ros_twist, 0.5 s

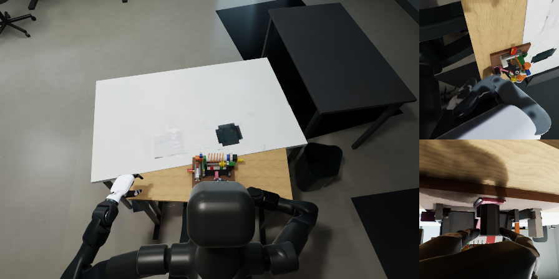R 401 -20 60, 81 32 -49, -36 93 1, 25, tips -22 105 164, -24 151 180, -27 98 112, -47 103 114, -64 103 107. L 329 338 194, 16 -72 -67, 96 -6 28, 45, tips 48 103 159, 50 171 163, 42 111 103, 62 113 95, 77 117 89. Camera -90 27 1272, 52 -1 -85, -1 -100 0

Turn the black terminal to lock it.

right_twist: {linear: {x: -0.010, y: -0.013, z: -0.001}, angular: {x: -0.01, y: 0.01, z: -0.52}}
right_gripper: {position: 0.000}
right_thumb: {thumb_x: 0.000, thumb_y: 0.000, thumb_z: 0.000}
right_index: {index_x: 0.000, index_y: 0.000, index_z: 0.000}
right_middle: {middle_x: 0.000, middle_y: 0.000, middle_z: 0.000}
right_ring: {ring_x: 0.000, ring_y: 0.000, ring_z: 0.000}
right_little: {little_x: 0.000, little_y: 0.000, little_z: 0.000}
left_twist: {linear: {x: 0.000, y: 0.000, z: 0.000}, angular: {x: 0.00, y: 0.00, z: 0.00}}
left_gripper: {position: 0.050}
left_thumb: {thumb_x: 0.000, thumb_y: 0.000, thumb_z: 0.000}
left_index: {index_x: 0.000, index_y: 0.000, index_z: 0.000}
left_middle: {middle_x: 0.000, middle_y: 0.000, middle_z: 0.000}
left_ring: {ring_x: 0.000, ring_y: 0.000, ring_z: 0.000}
left_little: {little_x: 0.000, little_y: 0.000, little_z: 0.000}
